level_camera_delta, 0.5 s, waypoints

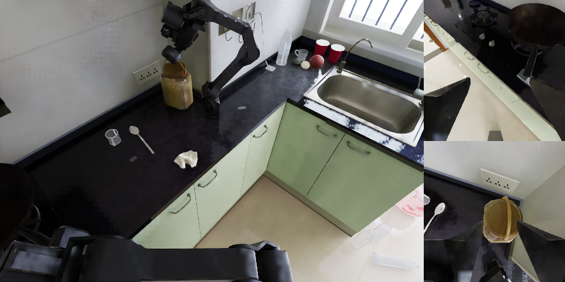R -157 505 901, -48 80 35, 44 -13 89, 49. L -324 511 74, -75 67 -1, -1 0 100, 86. Camera 792, -1 76 65, 100 1 0

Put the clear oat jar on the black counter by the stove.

R485533526508500492492 L500500500
